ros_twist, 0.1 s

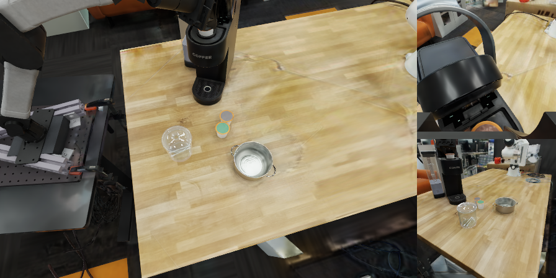R 573 184 303, 65 58 -50, 66 -75 0, 46. Camera 542 -358 664, 3 45 -89, 100 -7 -1

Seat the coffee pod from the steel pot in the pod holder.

twist: {linear: {x: -0.003, y: 0.003, z: 0.002}, angular: {x: 0.00, y: 0.00, z: 0.00}}
gripper: {position: 0.040}
